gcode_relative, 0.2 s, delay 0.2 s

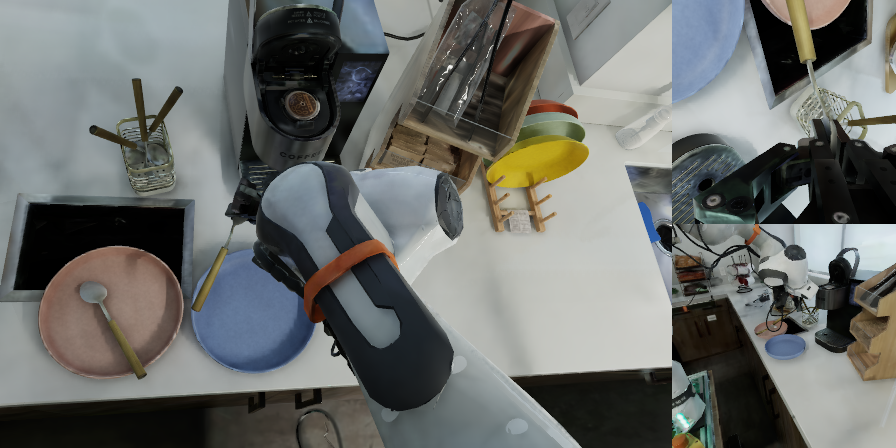R 591 147 193, 32 55 -77, 24 74 62, 9. Camera 300 201 864, 36 -27 -89, -10 -96 25

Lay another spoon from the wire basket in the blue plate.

G91 G1 X-20.1 Y-16.0 Z-31.5 A-2.9 B12.8 C-5.7 S0.0
